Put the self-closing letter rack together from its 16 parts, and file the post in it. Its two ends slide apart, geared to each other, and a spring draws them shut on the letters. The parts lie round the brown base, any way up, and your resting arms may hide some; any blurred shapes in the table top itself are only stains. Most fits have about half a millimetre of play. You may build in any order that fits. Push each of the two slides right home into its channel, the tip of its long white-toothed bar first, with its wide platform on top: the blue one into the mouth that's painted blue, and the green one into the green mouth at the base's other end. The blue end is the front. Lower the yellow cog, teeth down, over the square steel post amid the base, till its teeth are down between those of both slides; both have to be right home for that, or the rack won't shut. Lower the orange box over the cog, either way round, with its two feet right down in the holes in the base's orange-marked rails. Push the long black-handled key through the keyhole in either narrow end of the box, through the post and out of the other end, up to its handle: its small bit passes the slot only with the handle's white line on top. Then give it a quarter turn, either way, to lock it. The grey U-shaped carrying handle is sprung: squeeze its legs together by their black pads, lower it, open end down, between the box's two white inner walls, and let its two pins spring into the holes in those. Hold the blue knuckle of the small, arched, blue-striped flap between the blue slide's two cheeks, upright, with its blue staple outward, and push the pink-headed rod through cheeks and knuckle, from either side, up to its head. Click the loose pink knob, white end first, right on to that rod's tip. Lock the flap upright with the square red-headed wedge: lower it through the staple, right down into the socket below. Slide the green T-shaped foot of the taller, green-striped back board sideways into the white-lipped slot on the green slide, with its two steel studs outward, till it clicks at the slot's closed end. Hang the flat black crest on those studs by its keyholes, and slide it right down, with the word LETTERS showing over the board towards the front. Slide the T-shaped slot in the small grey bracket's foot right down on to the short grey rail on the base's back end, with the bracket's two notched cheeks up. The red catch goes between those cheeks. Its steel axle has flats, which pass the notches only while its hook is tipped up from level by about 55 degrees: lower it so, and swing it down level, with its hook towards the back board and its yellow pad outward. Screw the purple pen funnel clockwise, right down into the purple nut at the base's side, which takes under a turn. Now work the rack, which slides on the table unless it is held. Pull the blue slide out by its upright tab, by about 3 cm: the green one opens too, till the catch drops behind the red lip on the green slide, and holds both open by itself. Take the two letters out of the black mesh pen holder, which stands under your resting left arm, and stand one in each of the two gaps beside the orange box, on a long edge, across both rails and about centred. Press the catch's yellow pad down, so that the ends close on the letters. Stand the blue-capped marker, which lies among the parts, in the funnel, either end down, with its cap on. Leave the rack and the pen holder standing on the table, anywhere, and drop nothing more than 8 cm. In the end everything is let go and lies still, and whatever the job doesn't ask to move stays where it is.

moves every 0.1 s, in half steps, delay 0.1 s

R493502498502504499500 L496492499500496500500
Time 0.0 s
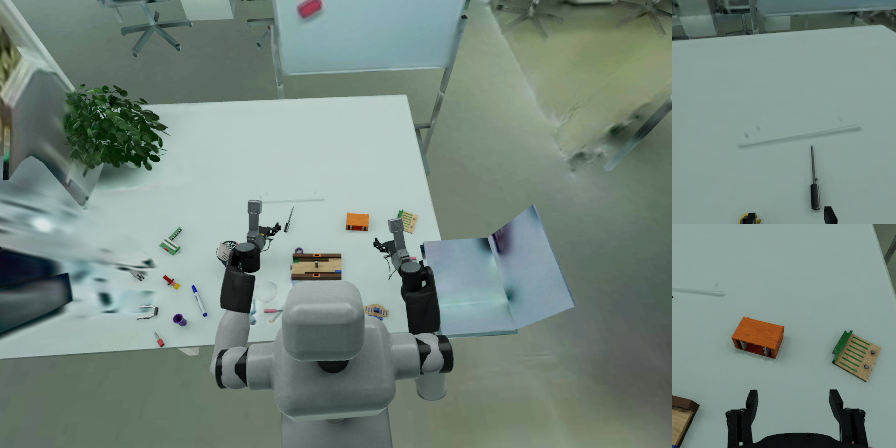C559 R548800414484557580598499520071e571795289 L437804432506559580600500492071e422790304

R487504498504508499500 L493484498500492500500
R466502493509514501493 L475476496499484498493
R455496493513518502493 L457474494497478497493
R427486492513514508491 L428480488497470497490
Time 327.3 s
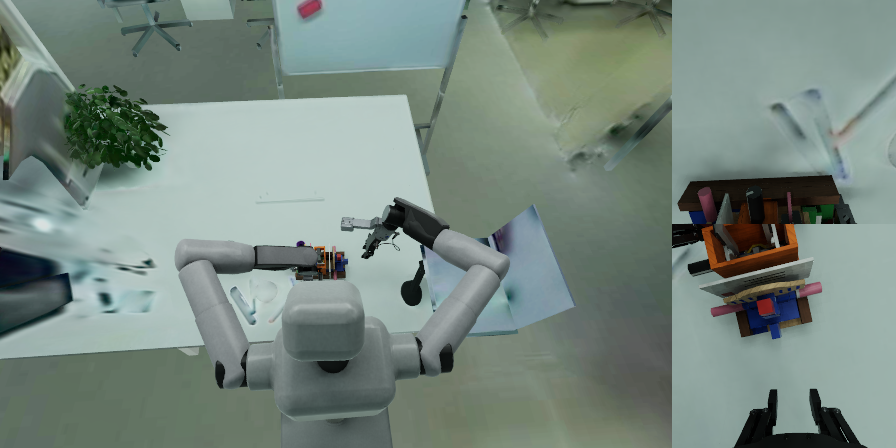C559 R528813405470596500519506598031e602726351 L479822388499596527400500496003e412716352

L500500500500500500524
L500500500500500500518
hold
hold
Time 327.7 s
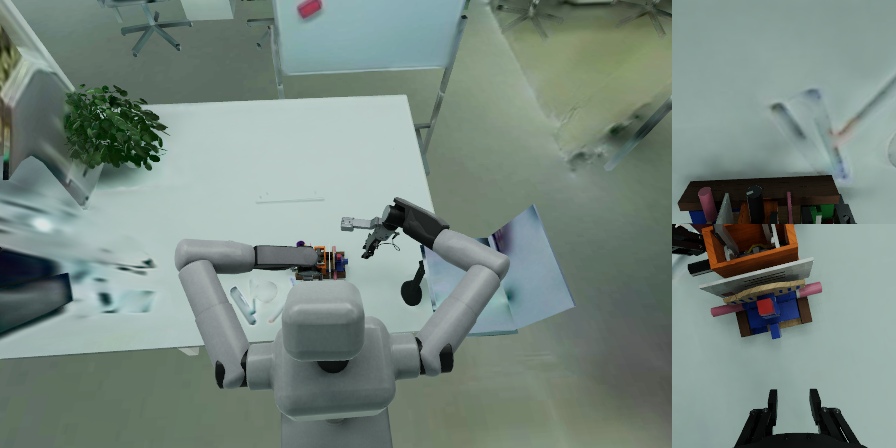C559 R528813405470596500519506598031e602726351 L479822388499596527400500496025e412716351

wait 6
L499488496
L500478494
L501460491
L502450487
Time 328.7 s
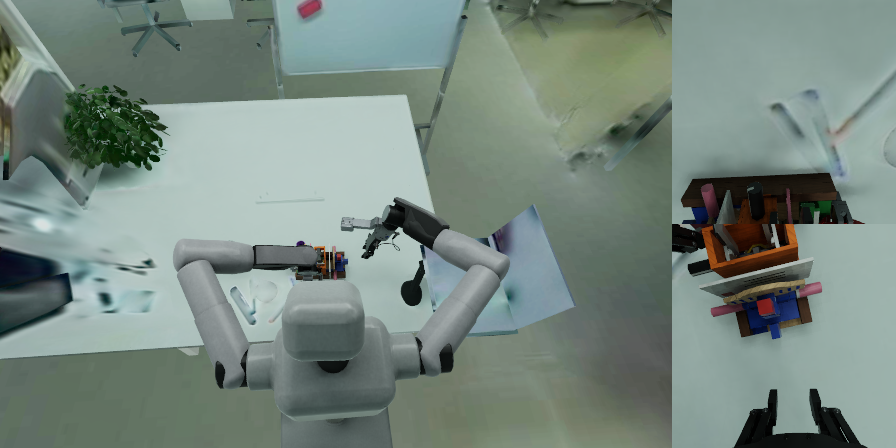C559 R528813405470596500519506598031e602726351 L479819387499596526400500496025e411714351

L502442487
L502440487
L496438495504498499495
L492436503506494500495e493448479
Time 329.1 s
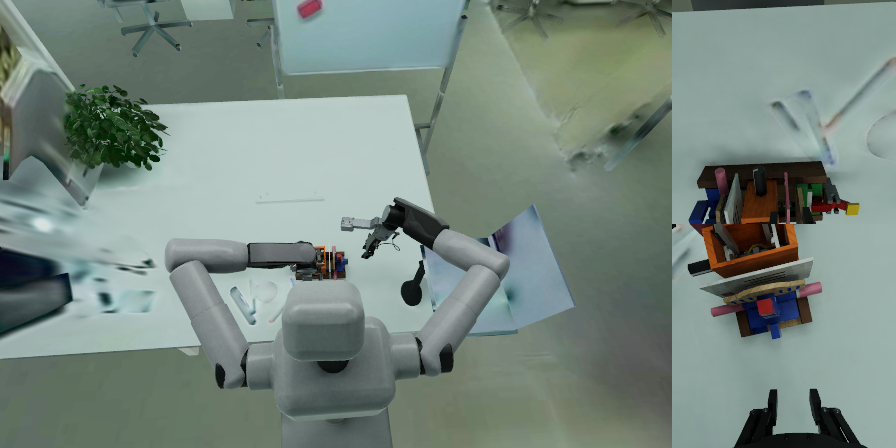C559 R528813405470596500519506598031e602726351 L479809384499596526400500496025e409708348

L483444511508492499491e492448477
L475452520511494500494
L462470524511490500491
L455480529511488500493
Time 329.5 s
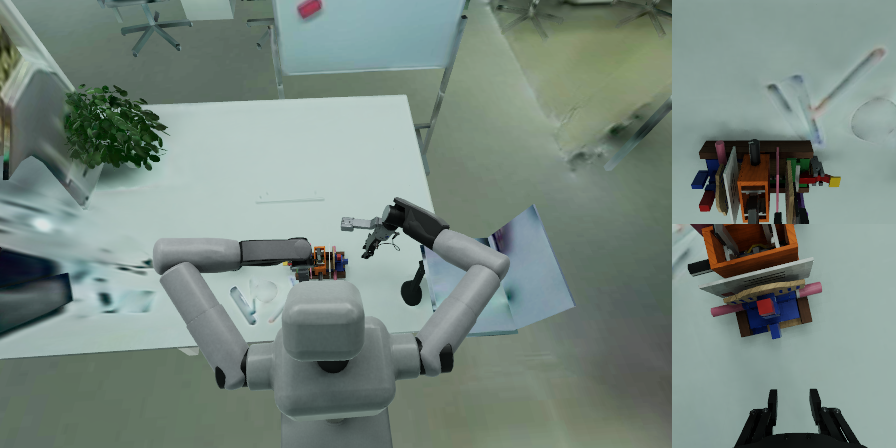C559 R528813405470596500519506598031e602726351 L474798387498594533401501490015e405701343

L446496534511486500492e478486476
L442508540513486500495e480492480
L438524541513486500492
L438538541513486500500
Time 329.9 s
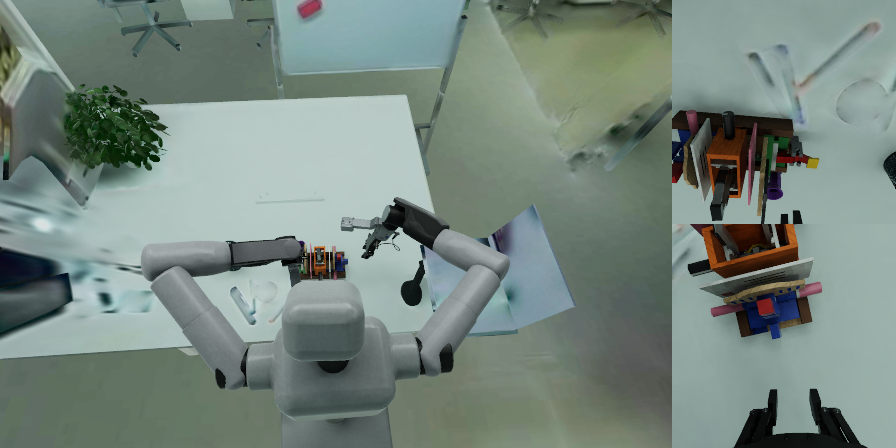C559 R528813405470596500519506598031e602726351 L465798394495592540402502482002e402700340

L446556534509486501500
L455566527508488499500
L468566518506490500500e486558507
L477564508503492501500e488562507
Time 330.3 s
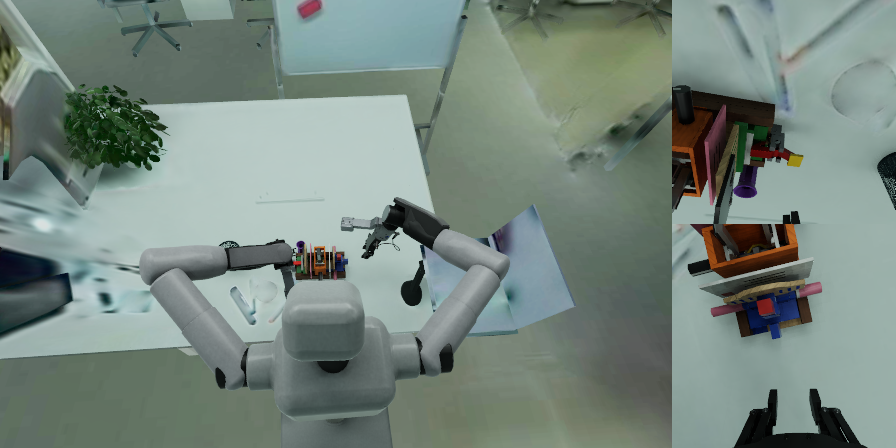C559 R528813405470596500519506598031e602726351 L455808402491588547403504474000e399706340

L492552501
L496540499501496497500
L498528501
L499524498
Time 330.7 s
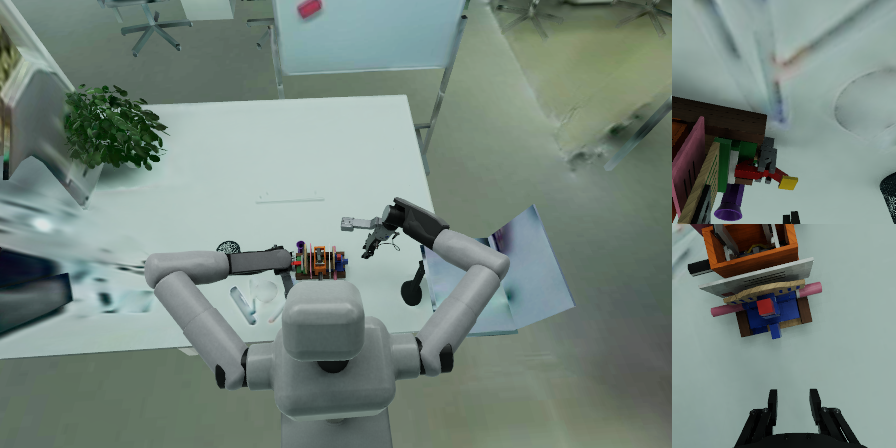C559 R528813405470596500519506598031e602726351 L452817403490587548405505471000e398714341

L500512500e496520499
L500504500e495516498
hold
hold
